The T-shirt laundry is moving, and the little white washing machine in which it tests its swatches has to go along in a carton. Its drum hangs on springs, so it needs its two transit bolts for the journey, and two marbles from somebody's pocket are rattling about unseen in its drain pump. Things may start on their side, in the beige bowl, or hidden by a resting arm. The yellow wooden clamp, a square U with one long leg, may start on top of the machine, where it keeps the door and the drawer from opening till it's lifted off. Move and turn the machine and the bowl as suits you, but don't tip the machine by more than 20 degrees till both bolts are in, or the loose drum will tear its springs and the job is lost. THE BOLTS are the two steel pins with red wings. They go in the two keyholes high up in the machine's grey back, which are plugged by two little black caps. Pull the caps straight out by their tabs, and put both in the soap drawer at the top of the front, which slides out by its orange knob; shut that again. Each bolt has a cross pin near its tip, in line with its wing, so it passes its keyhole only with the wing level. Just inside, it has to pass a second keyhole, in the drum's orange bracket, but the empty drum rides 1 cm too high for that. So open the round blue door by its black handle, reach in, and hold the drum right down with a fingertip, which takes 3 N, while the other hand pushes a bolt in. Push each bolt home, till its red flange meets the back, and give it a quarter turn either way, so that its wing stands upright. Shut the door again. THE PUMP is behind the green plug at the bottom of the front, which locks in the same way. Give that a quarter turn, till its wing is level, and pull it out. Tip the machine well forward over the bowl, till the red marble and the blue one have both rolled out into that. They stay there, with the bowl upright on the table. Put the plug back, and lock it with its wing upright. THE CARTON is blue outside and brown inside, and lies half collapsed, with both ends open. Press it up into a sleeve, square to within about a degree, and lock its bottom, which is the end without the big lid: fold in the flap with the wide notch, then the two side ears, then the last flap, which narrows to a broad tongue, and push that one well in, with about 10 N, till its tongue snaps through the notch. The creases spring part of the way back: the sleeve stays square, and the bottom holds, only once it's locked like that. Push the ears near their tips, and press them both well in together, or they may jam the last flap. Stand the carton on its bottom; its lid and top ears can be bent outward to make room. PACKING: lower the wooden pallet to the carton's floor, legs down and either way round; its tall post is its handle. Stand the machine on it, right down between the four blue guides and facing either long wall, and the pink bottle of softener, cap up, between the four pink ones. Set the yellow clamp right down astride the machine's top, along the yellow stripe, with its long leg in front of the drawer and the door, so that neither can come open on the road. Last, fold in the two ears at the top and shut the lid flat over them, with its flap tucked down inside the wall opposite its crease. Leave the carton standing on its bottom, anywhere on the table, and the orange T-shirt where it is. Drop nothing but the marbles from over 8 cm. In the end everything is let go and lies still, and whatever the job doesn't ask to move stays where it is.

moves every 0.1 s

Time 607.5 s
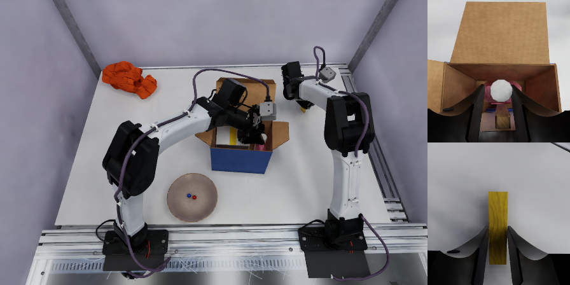C559 R594703420574554540549498413022 L537677359587548491490499401033

L500498500
L500497500
L500496500
L498492498499501500500
L495489497497501501500
